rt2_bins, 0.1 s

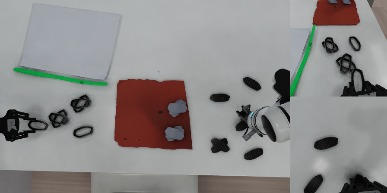R 288 -359 23, 0 0 -100, -72 -70 0, 21. L 260 271 45, 1 -55 -83, -100 -1 0, 30. Camera 282 -191 843, 9 14 -99, 3 -99 -14

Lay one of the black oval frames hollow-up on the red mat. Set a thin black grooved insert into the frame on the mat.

0 129 131 130 128 128 128 187 129 121 130 127 128 131 175
